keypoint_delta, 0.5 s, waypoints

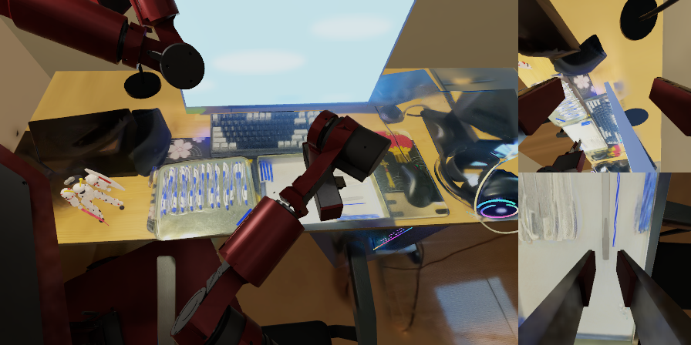R 178 573 261, 24 97 4, 14 0 -99, 22. L -269 351 552, 1 100 1, 23 -1 97, 92. Camera 614, 3 86 50, 100 -4 0

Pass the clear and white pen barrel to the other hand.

R501523501500500495498500504 L498500501499500496502500505
